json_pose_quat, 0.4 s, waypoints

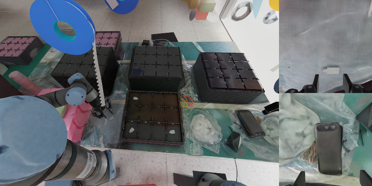R 363 -623 181, 0 0 -100, -16 99 0, 87. L 345 263 44, -28 -41 -87, 82 -57 0, 43. Camera 76 -1 764, 53 9 -84, 8 -100 -5
{"right": {"position": [0.363, -0.623, 0.181], "rotation": [0.002, -0.080, 0.997, 0.000], "gripper": 0.087}, "left": {"position": [0.345, 0.263, 0.044], "rotation": [0.118, 0.857, 0.446, -0.227], "gripper": 0.043}}

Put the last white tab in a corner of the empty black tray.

{"right": {"gripper": 0.088}, "left": {"position": [0.335, 0.247, 0.022], "rotation": [0.118, 0.858, 0.446, -0.226], "gripper": 0.044}}
